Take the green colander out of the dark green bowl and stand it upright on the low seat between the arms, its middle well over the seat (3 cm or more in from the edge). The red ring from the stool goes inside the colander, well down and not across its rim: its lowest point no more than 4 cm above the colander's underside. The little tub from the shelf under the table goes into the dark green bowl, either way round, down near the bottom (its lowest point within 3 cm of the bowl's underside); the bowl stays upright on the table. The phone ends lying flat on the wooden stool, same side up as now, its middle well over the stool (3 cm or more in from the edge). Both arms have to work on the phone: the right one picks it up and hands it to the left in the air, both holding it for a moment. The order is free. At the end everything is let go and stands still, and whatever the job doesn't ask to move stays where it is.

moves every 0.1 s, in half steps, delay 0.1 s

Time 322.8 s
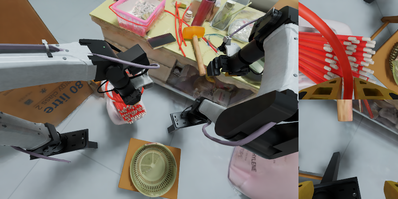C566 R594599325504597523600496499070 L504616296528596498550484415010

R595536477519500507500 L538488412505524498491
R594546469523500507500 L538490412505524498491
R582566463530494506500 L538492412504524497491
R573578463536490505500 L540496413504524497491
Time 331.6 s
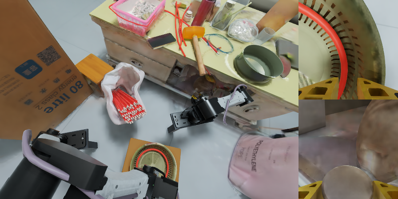C566 R621704353483517597598491518046 L521660213512594468472473408017

R534450432493526492490 L465364520498502490500
R539438428488528492490 L452356518498504490500
R542426436486520488490 L445362533499498493500
R541424447484514487490 L447370547503494495500
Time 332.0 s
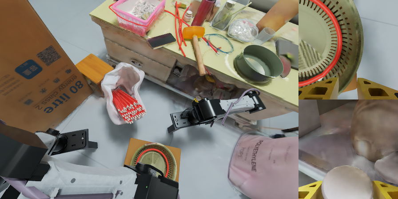C566 R622697340497524597600504502046 L515638217514594468473473408017

R540420453482508482490 L457386577507482495540
R537418454479506480490 L466400597512472495540
R533410449473504482490 L478418619518464496540
R529402447471504483490 L486432630521458497538
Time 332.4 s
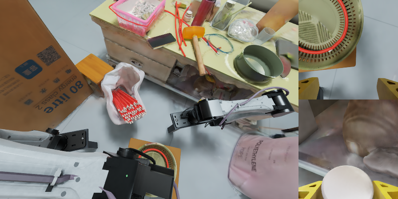C566 R625684333500535594600509497046 L509621230516595473485475404066

R530396446465502480490 L496440635521454497528
R526394444462500483490 L504436637523452494509
R522394444459498484490 L500434637523452494500
R520394443458498481490 L493434638523454494500
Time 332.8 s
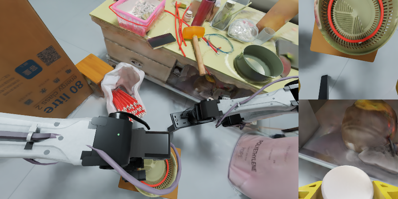C566 R626665325500551586599510494046 L508614252518597486511484402093

R516392447459500484490 L481436639523454494500
R514388451461502485490 L471438640522454496500
R511380456466504487490 L459438638521454497500
R513376462471506490490 L452440635520454497500
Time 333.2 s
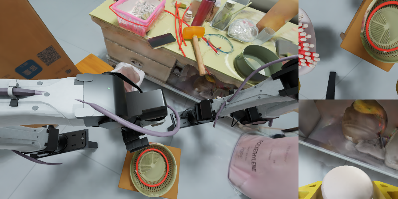C566 R625646318500566575600507493046 L504608274519598499537492407093

R522366471479508489490 L441442629518456496500
R527360478485512486490 L434444626517458497500
R523356485490514488490 L425444621514460498500
R520352492494516490490 L420446618514462498500
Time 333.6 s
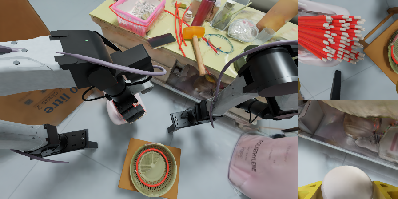C566 R626624315503573568599506490046 L495602296517598508561496421093

R524352501497516489490 L413450613513466500500
R525350508499518488490 L409450608513470500500
R536360532503518490490 L407452603511472501500
R547368549505520489490 L405458602508472502500
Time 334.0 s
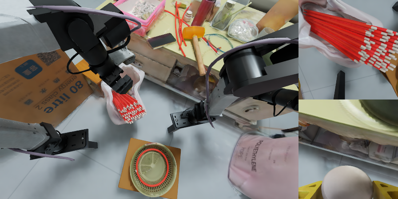C566 R630601317511574567599501483046 L481595316515598515578497438093

R562396572510522494490 L408464601505472503500
R575418586513524496490 L409474600503472504500
R583450596516526499490 L413476592502474505500
R585474597516526504490 L418474586503476504500
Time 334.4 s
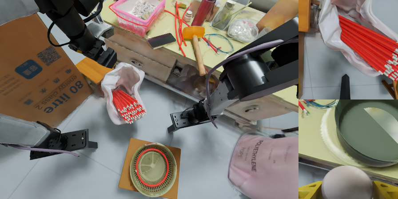C566 R640588330520569570597493479046 L467591332512597520589499454093

R585484597513526505490 L436478568501482503500
R589484595514526503490 L448482554501486503500
R592490596514526498490 L463486537501492503500
R593498595514526498490 L469486529501494503500
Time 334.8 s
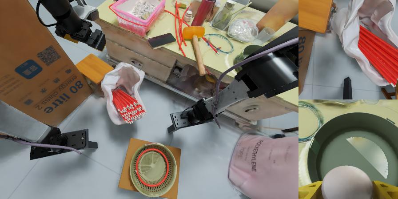C566 R657587350529561574595491469046 L455588346508597522595499468093

R578534580511522501490 L482490513
R566564565506518501490 L489494503
R543582540504514502490 L495496497
R522594523499510506490 L496496495
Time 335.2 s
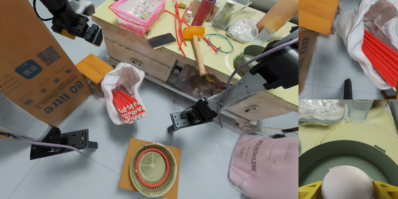C566 R669594365537555575592490462046 L454587348508597522595500470093

R507592508495508509490 L496496495
R505578507496506507490 L496496495
R504560505 L496496498
R503550504 L496496500
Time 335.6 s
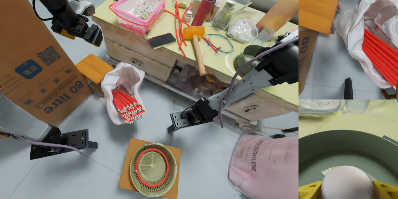C566 R671606367537556574591492460046 L454587348507597522595500469093

R500542500 L497498501
R500536500
R499526497
R499518497
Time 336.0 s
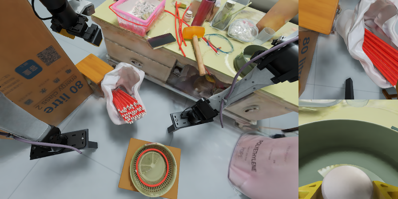C566 R671611368537556574591493460046 L453587348507597522595500468093

R498512495
R497510496
R499510497
R498510495
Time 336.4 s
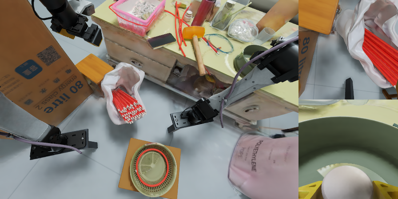C566 R671612368537557574591493460046 L453587348507597522595500468093

R500508496
R499506497
hold
hold
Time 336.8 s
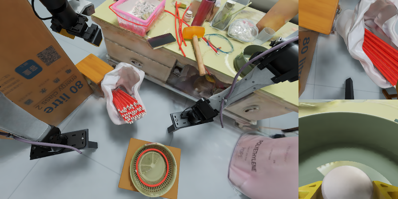C566 R671613367537557573591493459046 L453587348507597522595500468093

hold
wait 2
R500500500500500500522
R500500500500500500522
R500500500500500500514
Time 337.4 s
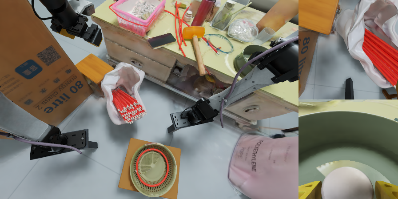C566 R671613367537557573591493459066 L453587348507597522595500468093

hold
hold
hold
R496480494
R493460487
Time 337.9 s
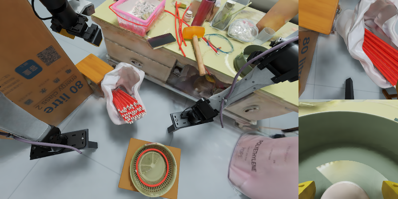C566 R671613367537558573591493459066 L453587348507597522595500468093

R491426482
R497382480505500491500
R488340496513502488484
R479320510520502488484
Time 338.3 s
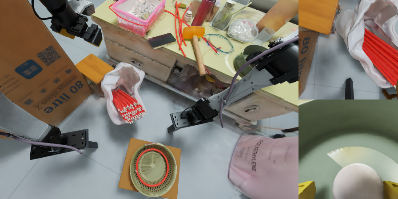C566 R666609364532563570591498459059 L453587348507597522595500468093

R440354521525508499492
R403396536529512510500
R373440538529514522500
R367470531529518531500
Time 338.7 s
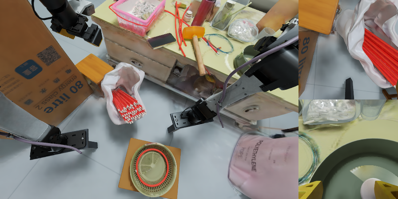C566 R652592370533555577590505458051 L453587348507597522595500468093

R373482525527522534500
R377480525529524535500
R379478521529526535500
R380482520529528535500
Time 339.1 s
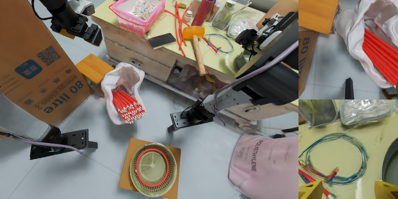C566 R628593377528550582586526455051 L453587348507597522595500468093

R383486514530528538500
R386490512530530538500
R390494505531530540500
R390498500531530540500
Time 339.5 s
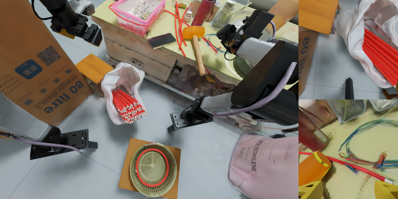C566 R604594382524544587576547455051 L453587348507597522595500468093

R395502494532532543500
R399504491534532544500
R406508486534532544500
R411512481531532545500
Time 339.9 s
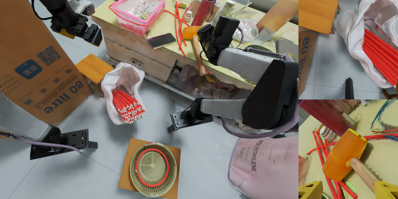C566 R580596383521535592562568460051 L453587348507597522595500468093

R416516475531530545500
R421524475531530545500
R422534472527530543500
R426538469526528542500
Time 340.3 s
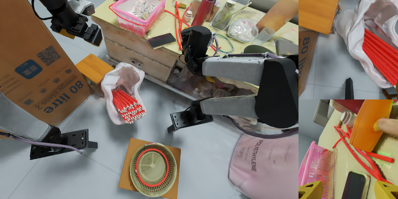C566 R560599380519523596542586471051 L453587348507597522595500468093

R426538469526528542500
R429538468527528540500
R423540470527526540500
R422540472527526539500
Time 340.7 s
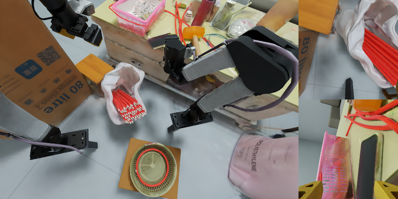C566 R541606376519512597519597484051 L453587348507597522595500468093

R421536482522524531500
R417528496519524528500
R432518506513520518500
R447512511510516512500
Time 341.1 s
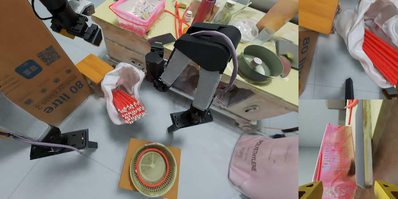C566 R525614374523506597505600493051 L453587348507597522595500468093

R464506513505514507500
R469502513504510505500
R482498509503508504500
R490496506502506501500
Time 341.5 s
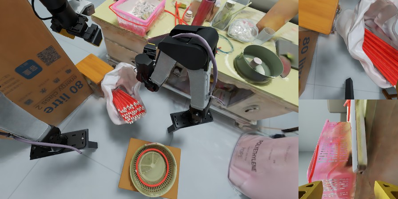C566 R520616375526504596502600495051 L453587348507597522595500468093

R495492504
R495492504
R495492506
R495492506
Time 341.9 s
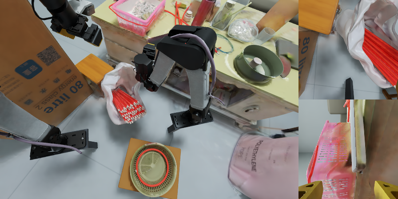C566 R520616375527504596501600496051 L453587348507597522595500468093

R495494504
hold
hold
hold
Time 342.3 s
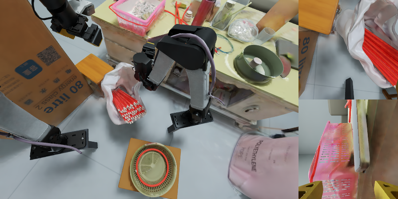C566 R520615376529504596500600496051 L453587348507597522595500468093

hold
R503508508
R508516515
R512522524503500499500
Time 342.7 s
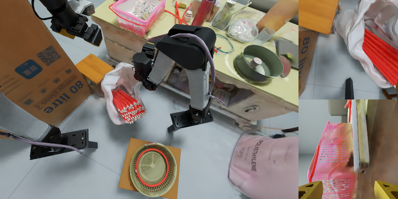C566 R519617376529504596502600495051 L453587348507597522595500468093

R511522530
R513518536
R510512539
R508504538
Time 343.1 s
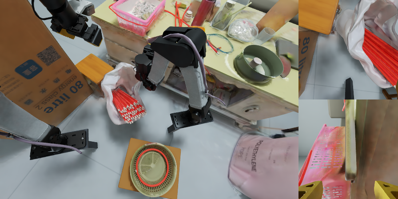C566 R522620380531503595502600496051 L453587348507597522595500468093

R505502534502494501500
R502500530502494501500
R502500523502494501500
R501498521502494501500
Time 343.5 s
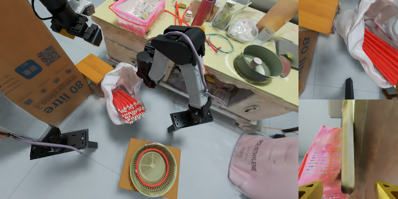C566 R523621384531503595503600496051 L453587348507597522595500468093

R503500520
R504500522
R505500525
R503498520
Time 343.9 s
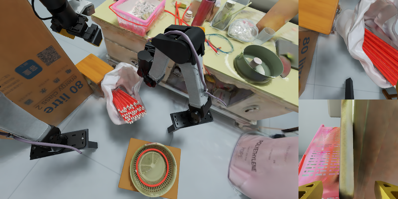C566 R523621386530503595503600496051 L453587348507597522595500468093

R502498514
R502498510
R500498509
R503498508
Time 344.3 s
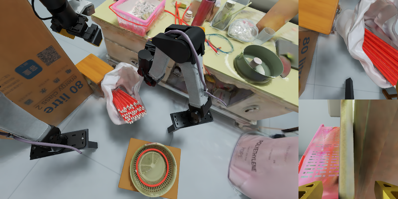C566 R523621387530503596503600496051 L453587348507597522595500468093

R503498508
R502500505
hold
hold
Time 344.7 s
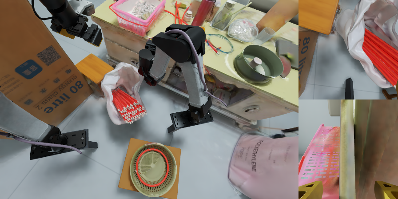C566 R524621388528502596502600497051 L453587348507597522595500468093

hold
hold
hold
R502500501500502500460
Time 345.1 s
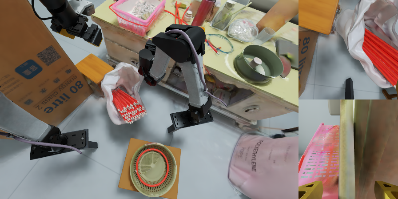C566 R524621388528502596502600497051 L453587348507597522595500468093

R502500501500502500460
R502500501500502500470
R501502498498500499487
R501504498498500499488
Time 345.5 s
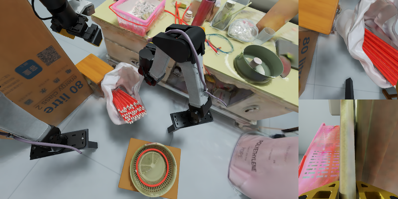C566 R523620388528502596501600498013 L453587348507597522595500468093

R503504499498500499488
R503504499498500499488
R497492480 L517506506500508500500
R493482465 L535512515501514498500
R483474424497488501490 L565524531501528498500
R470470386497480501490 L592530540505540496500
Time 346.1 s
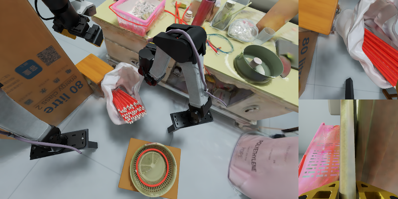C566 R523620385526503596503600496013 L456589350508597521594500465093

R446470372500474504490 L609534546505548496500
R431468380503474508490 L612534544503550495500
R413468397503478511490 L614534545504550493500
R403468413505482512490 L617534544505550491500
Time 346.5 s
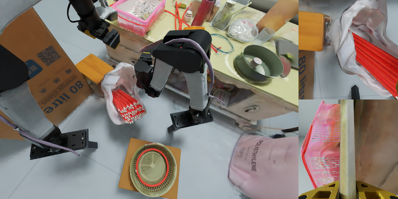C566 R511620365509506599509599493013 L473596358512597520584501445093

R400468427506486514490 L609534533503542490500
R395468438507488517490 L603532523502532492500
R415474450504492513490 L586526512501522494500
R433484459503496511490 L573522506501514494500
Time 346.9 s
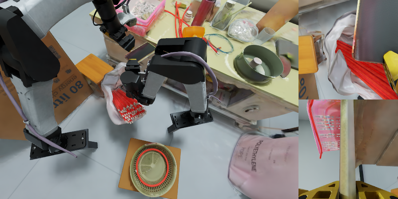C566 R493618354496505600508600495013 L488602364517597519573500432093

R455482470503500511490 L557516502501508494500
R464484475503502511490 L547514501501504494500
R478482482502504510490 L535506502501502494500
R490482488502504510490 L522504500
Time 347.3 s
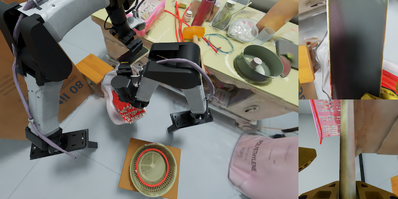C566 R487618350494505600508600495013 L493605364518597518571500430093

R495480493503504511490 L516500499
R496478494505504512490 L514500498
R496478494503504511490 L514500498
R496482494502504505490 L514500498
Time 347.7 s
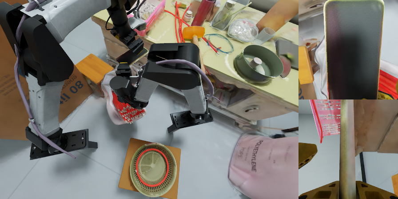C566 R487618350494505600505600495013 L494605364518597519571500430093

R496484494502504505490 L514502498
R497482496503502508490 L511502497
R498484499503502508490 L507502499
R500490500
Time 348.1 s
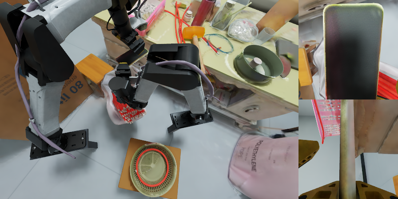C566 R486617349496504600504600496013 L496605364520596519571499430093

R498492499
R498494499
R497494501
R497496501
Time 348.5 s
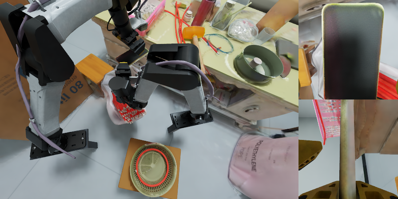C566 R487617349496504600504600496013 L496605364520596518571499430093

R497496501
hold
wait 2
L501510498496502503500
L504520497493502505500
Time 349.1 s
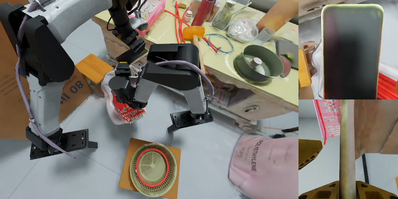C566 R486617349496504600503600497013 L496605364520596519571499430093

L505528496490504506500
L505532496490504506500
L505528496494504504500
L505524496496504503500
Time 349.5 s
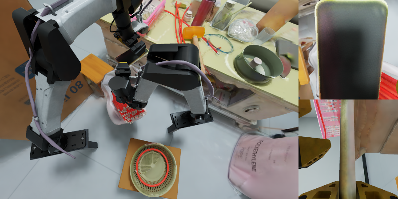C566 R486616349496504600503600497013 L497610364517598513571497429093

L503524495
L501532494
L497530489495504504500
L497522489
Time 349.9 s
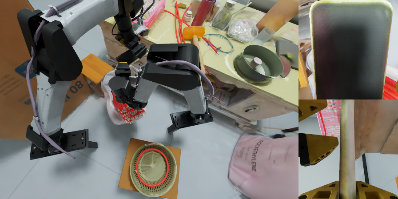C566 R486616349496504600503600497013 L497613364517598513571497429093

L497520492
L496522491
L496520491
L498516495
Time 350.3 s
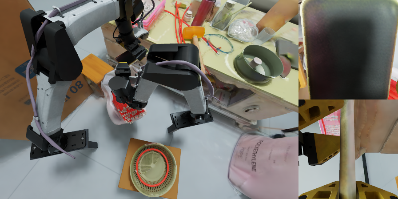C566 R486616349496504600503600497013 L498616364517598512570497429093

L500514496
L498512495
L496512491
L496510491
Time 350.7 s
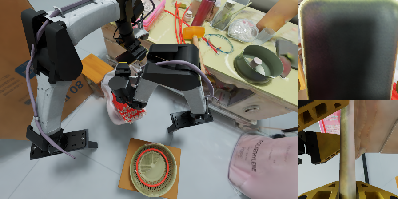C566 R486616349496504600503600497013 L498617365517598513570497429093

L496510491
L496508491
L496508491
L496504494
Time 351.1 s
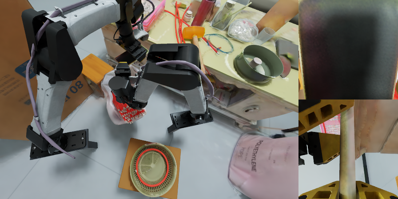C566 R486616349496504600503600497013 L497619364516598512570497429093

L499496497
L500492500
L500492500
L500492500
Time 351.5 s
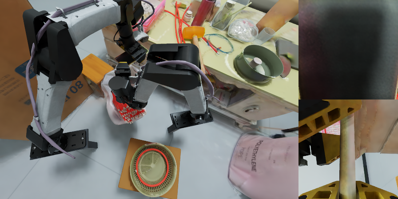C566 R486616349496504600503600497013 L497619364516598511569497428093

L500492500
L499490502
L499490502
L499490502
L499490502
L499490502
L499492502
L499492502
L499492502
